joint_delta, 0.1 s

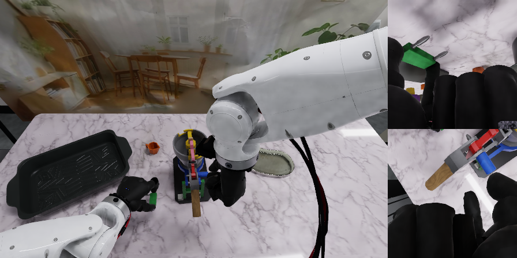R joints 36 -72 -49 -108 -141 3 -62, 368 -66 229, 64 30 -71, 70 15 70, 24, tips -17 -131 185, -1 -166 194, -24 -135 99, -2 -129 88, 10 -129 84. L joints 53 -34 0 -107 31 38 12, 394 125 50, 5 -49 -87, 100 6 2, 39, tips -21 129 201, -6 175 192, -23 135 90, -9 132 79, 7 126 76. Camera 96 -11 705, 68 0 -73, 0 -100 1

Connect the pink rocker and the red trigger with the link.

R515524491487494509497503t500500500i500500500r500500500 L500500500500500500500489t500500500i500500500
